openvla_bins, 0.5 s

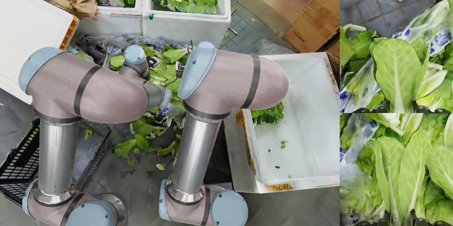R 87 -144 1191, -15 30 94, 10 -94 32, 27. L -117 -131 1176, 5 28 96, -35 -89 27, 28. Camera 1272, 5 -31 -95

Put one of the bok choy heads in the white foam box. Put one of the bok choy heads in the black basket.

159 147 62 129 106 67 78 94 155 59 126 115 100 79
